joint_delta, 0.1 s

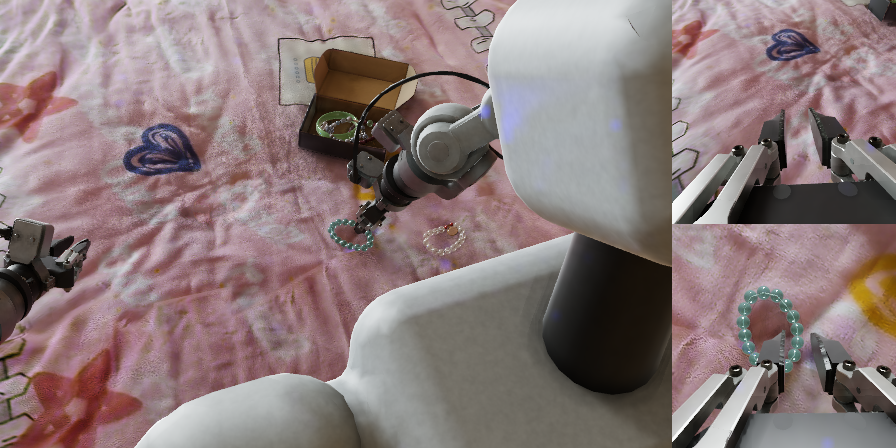R joints 31 62 -102 100 126 -15 29, 466 -28 15, 26 23 -94, 52 -85 -6, 24. L joints -17 -1 83 -98 -72 0 17, 498 387 134, 68 -39 -62, -51 -86 0, 19. Camera -133 220 1021, 51 -17 -84, -33 -94 -1

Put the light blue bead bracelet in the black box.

R500500501500500500500491 L500500500500500500500502
